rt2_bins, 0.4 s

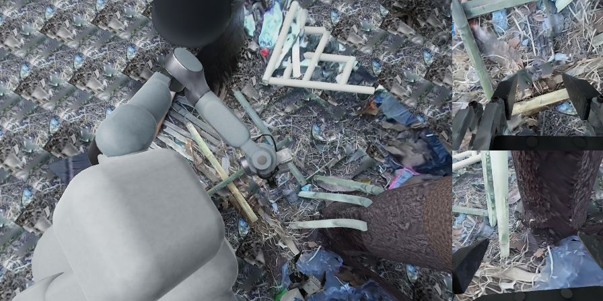R 297 -312 221, 79 24 -56, 28 -96 -3, 101. L 339 4 185, 15 -17 -97, -20 -97 14, 54. Camera 108 -55 1352, 13 21 -97, 84 -54 0

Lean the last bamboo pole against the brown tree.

0 128 128 128 128 128 128 0 129 160 117 141 154 145 119
